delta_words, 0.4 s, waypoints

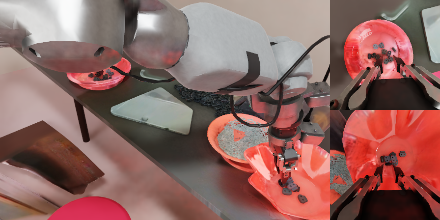R 266 539 460, 21 98 2, 5 1 -100, 26. L -228 521 914, 29 94 17, 49 1 -87, 26. Camera 573, 0 61 80, 100 0 0

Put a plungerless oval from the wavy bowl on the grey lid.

R right 4 down 19 near 3 tipnear 1 close 15 L right 5 near 5 ccw 15 open 1
